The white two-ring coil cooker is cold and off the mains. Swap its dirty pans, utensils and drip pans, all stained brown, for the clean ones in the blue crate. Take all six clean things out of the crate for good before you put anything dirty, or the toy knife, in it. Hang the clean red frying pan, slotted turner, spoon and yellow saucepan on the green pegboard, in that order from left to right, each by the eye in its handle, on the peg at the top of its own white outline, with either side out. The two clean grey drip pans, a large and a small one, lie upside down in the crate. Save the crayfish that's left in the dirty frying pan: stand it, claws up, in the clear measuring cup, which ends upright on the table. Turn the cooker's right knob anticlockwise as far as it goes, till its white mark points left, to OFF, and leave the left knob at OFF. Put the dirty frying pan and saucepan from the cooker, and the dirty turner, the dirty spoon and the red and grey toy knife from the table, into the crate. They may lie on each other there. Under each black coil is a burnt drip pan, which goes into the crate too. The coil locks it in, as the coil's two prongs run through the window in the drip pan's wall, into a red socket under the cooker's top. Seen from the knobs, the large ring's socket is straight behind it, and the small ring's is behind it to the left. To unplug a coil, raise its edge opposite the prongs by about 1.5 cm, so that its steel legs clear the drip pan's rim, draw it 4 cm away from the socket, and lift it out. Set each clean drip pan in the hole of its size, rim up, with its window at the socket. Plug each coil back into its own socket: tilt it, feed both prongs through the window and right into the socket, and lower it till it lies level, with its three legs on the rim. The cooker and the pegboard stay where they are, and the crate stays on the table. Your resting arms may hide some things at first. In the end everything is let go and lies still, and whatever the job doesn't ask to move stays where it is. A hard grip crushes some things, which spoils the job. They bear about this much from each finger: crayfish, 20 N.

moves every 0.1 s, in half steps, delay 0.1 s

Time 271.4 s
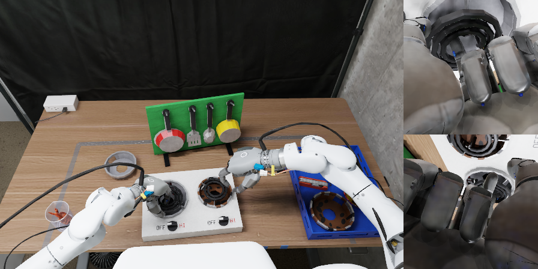C549 R525710377486599494573506432018e616665303 L469734371501599490514510599026e389678276

L497504514503500501490
L497504511
L499504510
L499506513
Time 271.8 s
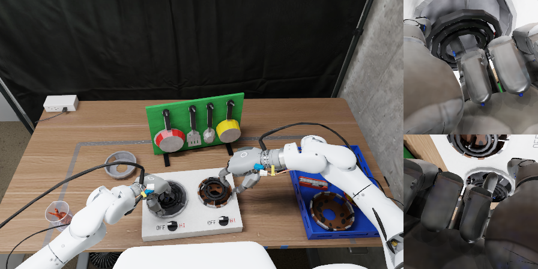C549 R525710377486599494573506432018e616665303 L469735373501600491514509599026e390678277

L496504512
L499508506506500501490
L500510500510500501490
L500514493507500500490
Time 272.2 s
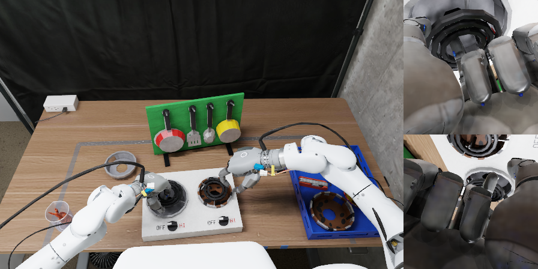C549 R525710377486599494573506432018e616665303 L469735376501600495514504599026e390679276

L499514491507500500490
L500510496
L500506493
hold
